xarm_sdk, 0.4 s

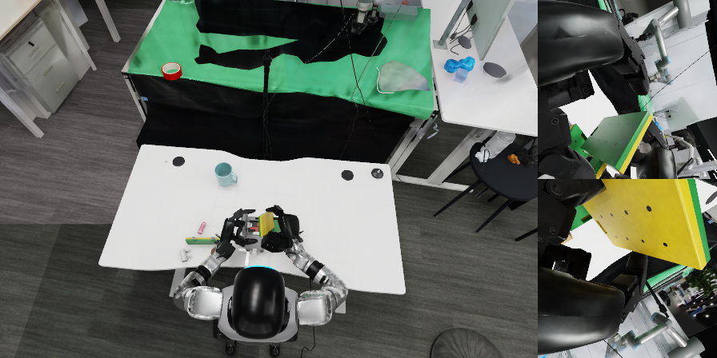R 332 -5 156, 31 75 -58, 83 8 55, 71, tips -13 42 133, -14 126 131, -48 45 63. L 293 40 204, 22 -97 -9, -81 -13 -58, 90, tips 0 -32 132, -3 -138 131, -40 -46 63. Camera -133 -16 1255, 51 1 -86, 5 -100 2
right.set_servo_cartesian([331.6, -5.3, 155.7, 136.8, -36.7, 125.1])
right.set_gripper_position(590)
right.move_thumb(-13.2, 42.2, 132.6)
right.move_index(-13.8, 125.9, 130.8)
right.move_middle(-47.7, 45.4, 62.5)
left.set_servo_cartesian([292.9, 39.6, 204.0, -99.3, -54.3, -159.7])
left.set_gripper_position(766)
left.move_thumb(0.0, -32.0, 131.7)
left.move_index(-3.2, -138.3, 131.3)
left.move_middle(-40.0, -46.1, 63.0)

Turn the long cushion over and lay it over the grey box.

right.set_servo_cartesian([331.5, -5.1, 155.6, 136.8, -36.8, 125.1])
right.set_gripper_position(229)
right.move_index(-13.9, 126.1, 130.8)
left.set_servo_cartesian([297.2, 23.7, 199.2, -101.1, -54.1, -158.2])
left.set_gripper_position(810)
left.move_thumb(0.1, -32.9, 131.9)
left.move_index(-3.1, -138.0, 131.4)
